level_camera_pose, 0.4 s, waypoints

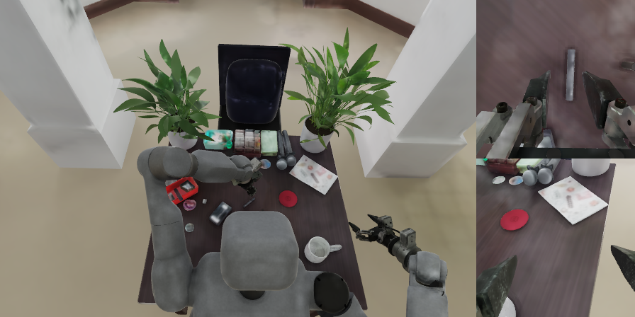R 496 1079 442, -32 57 76, 92 1 39, 88. L 77 1204 618, 19 97 16, 64 0 -77, 31. Camera 1286, 2 83 56, 100 -2 0
R624770360468557576592501539088 L519801405519597516564500423031

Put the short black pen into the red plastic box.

L522811403519597516565500424031
